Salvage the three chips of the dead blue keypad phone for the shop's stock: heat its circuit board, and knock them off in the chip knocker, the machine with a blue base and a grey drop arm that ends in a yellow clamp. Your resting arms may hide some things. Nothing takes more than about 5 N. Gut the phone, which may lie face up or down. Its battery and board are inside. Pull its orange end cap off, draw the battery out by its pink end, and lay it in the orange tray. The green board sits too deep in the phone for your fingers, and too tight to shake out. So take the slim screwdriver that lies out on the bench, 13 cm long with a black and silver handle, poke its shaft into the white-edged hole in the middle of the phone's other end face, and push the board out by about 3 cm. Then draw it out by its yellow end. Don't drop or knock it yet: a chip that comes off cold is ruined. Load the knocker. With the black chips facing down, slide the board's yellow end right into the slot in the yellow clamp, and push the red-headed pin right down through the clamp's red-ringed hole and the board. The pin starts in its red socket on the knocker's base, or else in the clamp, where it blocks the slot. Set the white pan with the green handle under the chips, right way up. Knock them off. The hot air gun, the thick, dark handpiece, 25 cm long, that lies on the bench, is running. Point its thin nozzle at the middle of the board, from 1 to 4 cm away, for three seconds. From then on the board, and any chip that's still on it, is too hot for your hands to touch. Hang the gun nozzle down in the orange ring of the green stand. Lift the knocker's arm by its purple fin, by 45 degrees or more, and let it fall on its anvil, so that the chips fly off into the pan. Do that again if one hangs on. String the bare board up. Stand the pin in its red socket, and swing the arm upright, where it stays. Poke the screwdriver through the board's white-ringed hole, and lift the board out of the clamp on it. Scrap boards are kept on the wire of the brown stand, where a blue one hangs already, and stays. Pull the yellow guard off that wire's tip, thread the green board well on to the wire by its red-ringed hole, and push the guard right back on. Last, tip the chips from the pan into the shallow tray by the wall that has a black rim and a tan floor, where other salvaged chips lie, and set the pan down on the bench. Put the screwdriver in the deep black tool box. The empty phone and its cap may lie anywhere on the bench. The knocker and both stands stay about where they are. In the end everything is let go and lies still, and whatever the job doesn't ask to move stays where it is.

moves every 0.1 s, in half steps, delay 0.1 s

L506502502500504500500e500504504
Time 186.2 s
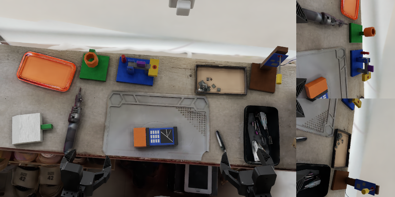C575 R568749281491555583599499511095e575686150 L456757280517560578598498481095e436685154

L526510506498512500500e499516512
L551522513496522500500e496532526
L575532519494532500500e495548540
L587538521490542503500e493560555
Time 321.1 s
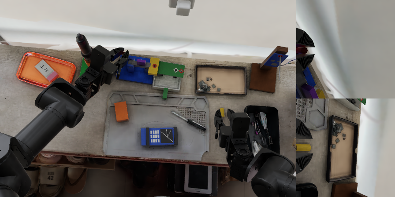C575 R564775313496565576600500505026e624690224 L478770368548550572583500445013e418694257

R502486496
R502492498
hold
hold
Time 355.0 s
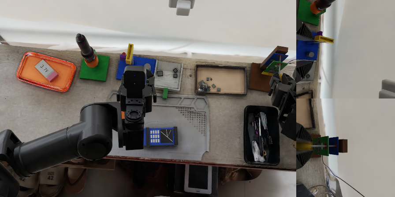C575 R601742335513570570598499482015e636667226 L492724332503562578600500496039e411692253

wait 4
R502500502500500500516
R502500502500500500516
R502502502500500500514
R498500502500500500506
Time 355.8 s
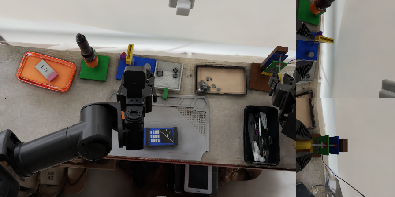C575 R602742335513570570598499482025e636667226 L492724332503562578600500496039e411692253

hold
hold
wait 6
R492500470
R486500441
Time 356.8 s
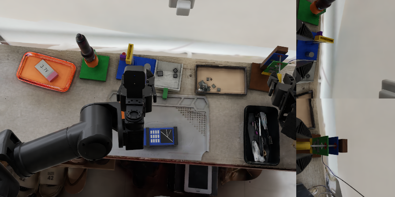C575 R601742334514570570598499482029e637667226 L492724332503562578600500496039e411692253

R479506427
R457516457502498500500
R435524484506498500500
R426526495506498502500
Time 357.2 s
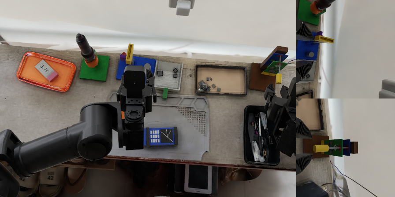C575 R596743325515568572598498482029e637666222 L492724332503562578600500496039e411692253

R428526497506498502500
R430526500508498501500
R428530501506500500500
R458520499
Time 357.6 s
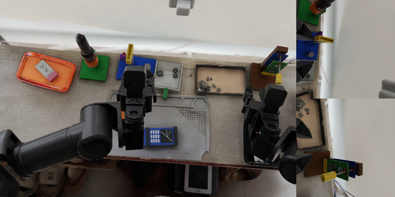C575 R582748326514564576598499483029e632678225 L492724332503562578600500496039e411692253

R456516501504498502500
R448518505506500500500
R426528501506500500500
R456520499
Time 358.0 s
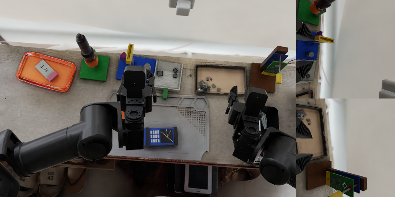C575 R571751326514561578599500483029e625686227 L492724332503562578600500496039e411692253

R458518501504500500500
R448520503506500500500
R424528501506498502500
R460518501
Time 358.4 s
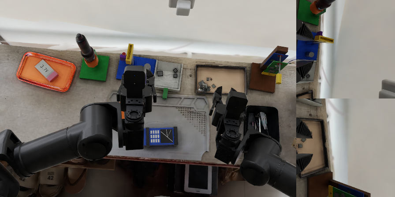C575 R560755327514557581599500483029e617694229 L492724332503562578600500496039e411692253

R458518499504500500500
R446520503506500498500
R424528501506498500500
R460518503
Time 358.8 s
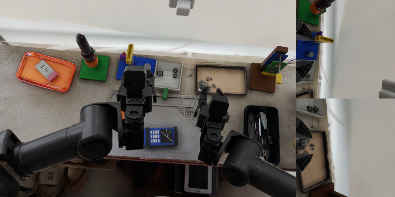C575 R549758328514554583599500484029e609701231 L492724332503562578600500496039e411692253

R460518501504500500500
R446520503506500500500
R426528501506498500500
R460518501e458522495
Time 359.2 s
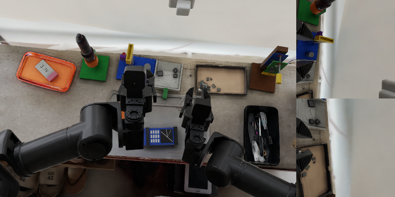C575 R539762329514550585599500484029e599706232 L492724332503562578600500496039e411692253

R460518501504500500500e456520495
R448522503506500500500
R434526500506500500500
R458520501
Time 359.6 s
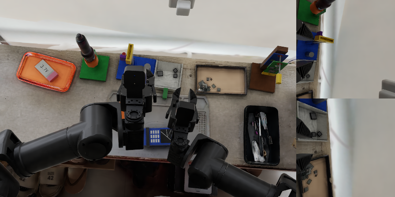C575 R528765329514547587599500484029e589710233 L492724332503562578600500496039e411692253

R466516500502500500505
R468512502504500500505
R464512500
R474510502502498500500
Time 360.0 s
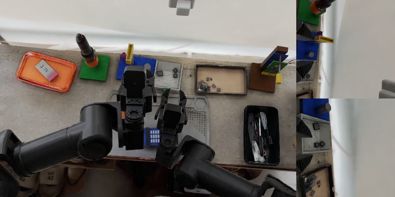C575 R521768330514545588599500484032e580712233 L492724332503562578600500496039e411692253

R480508501
R484506501502500500500
R484504501
R484504501502500500500
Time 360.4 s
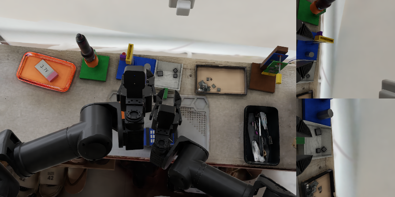C575 R517770330514544589599500484033e575713234 L492724332503562578600500496039e411692253

R484504501
R484506499502498500500
R490504501e495496512
Re501496512
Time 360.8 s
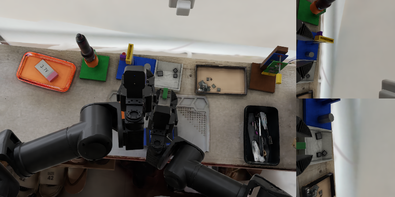C575 R514771330514543589599500484033e572713234 L492724332503562578600500496039e411692253

hold
hold
hold
R504528508
R507556518
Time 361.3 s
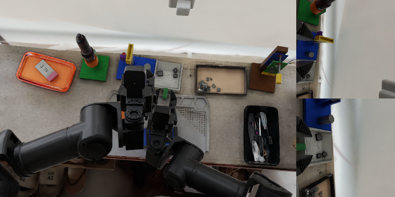C575 R514771331513543589599501485033e571713236 L492724332503562578600500496039e411692253

R507560512
R506548504
R502526500
R502508500
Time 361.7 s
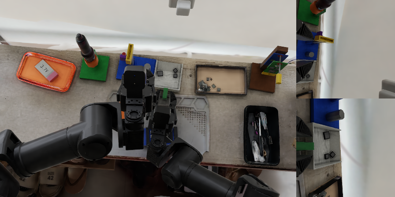C575 R515781332514543589599500485033e565713235 L492724332503562578600500496039e411692253

hold
R498498502
R498498502502500500466
R498498502502500500466
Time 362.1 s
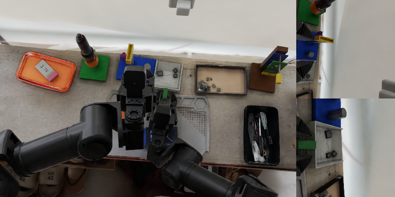C575 R515782332514543589599500485029e564713235 L492724332503562578600500496039e411692253

R498498500500500500475
R498500500500500500484
R498500500500500500484
R500500500500500500484
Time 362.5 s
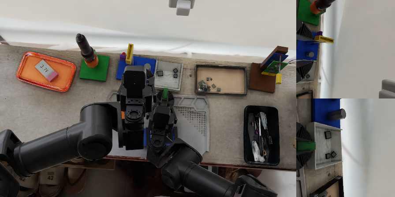C575 R515782332514542589599500485016e564713235 L492724332503562578600500496039e411692253

R504490498
R506480496
R511470487
R515466479
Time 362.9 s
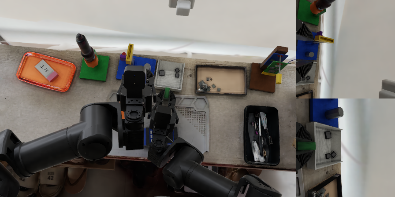C575 R516779332514542589599500484016e568713235 L492724332503562578600500496039e411692253

R520462475e562496500
R520460473e562492500
R507472486
R498488494
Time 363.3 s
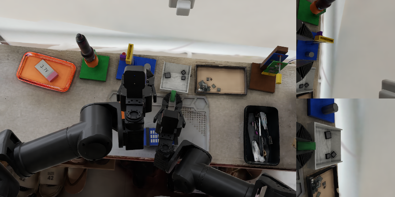C575 R521773327514542589599500484016e578712235 L492724332503562578600500496039e411692253

R496498498
hold
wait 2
R527494490492498501490
R555488483486496501490
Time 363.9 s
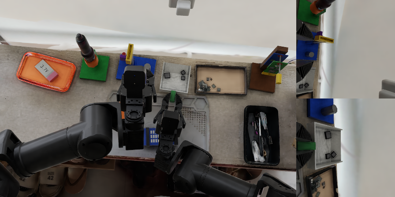C575 R521772326513544589599500485016e581712234 L492724332503562578600500496039e411692253

R555482488490496501490
R549478489490496503490
R557480484486496503490
R554482491490496503490
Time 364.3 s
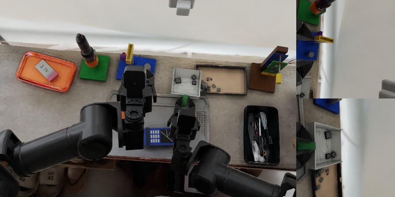C575 R533770322511553584599499488016e595708233 L492724332503562578600500496039e411692253

R550480491490496503490
R557482484486496503490
R554480491488496501490
R552480491488496503490
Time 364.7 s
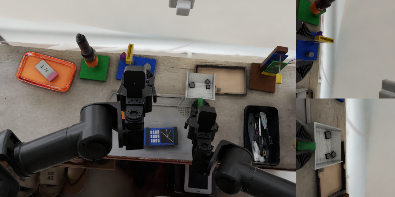C575 R544768319508561579600499490016e609701231 L492724332503562578600500496039e411692253

R557480486486496503490e557458482
R556482490490498501490e547464483
R551480489490496503490
R559482482484496503490
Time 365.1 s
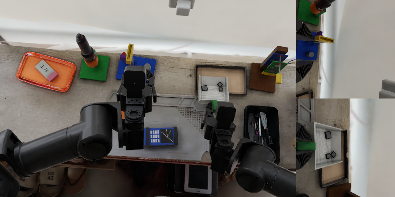C575 R555765316505568573600499493016e619693229 L492724332503562578600500496039e411692253

R554482491490498501490
R530480504484498501490
R522484507472498502490
R524470527472500502490
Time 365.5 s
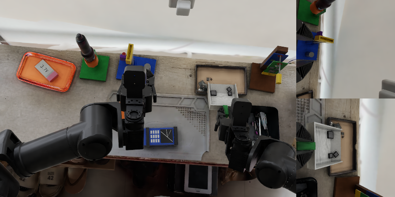C575 R564764313503578562600500496016e626685229 L492724332503562578600500496039e411692253

R518470531470500502490
R516474531468500500490
R514474535470502500490
R510476537470502502490
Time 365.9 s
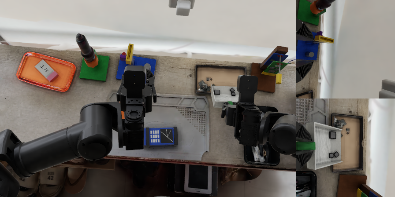C575 R567760316502591541600500496016e625680239 L492724332503562578600500496039e411692253

R506478538468502502490
R507476542468502500490
R507478540468502500490
R506488526480502501490
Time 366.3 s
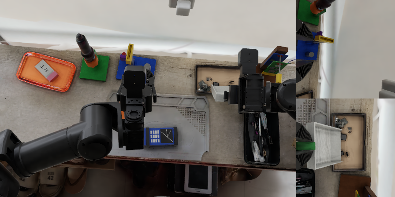C575 R567756321501599517600500496016e619678251 L492724332503562578600500496039e411692253

R507496514
R504502500
hold
hold
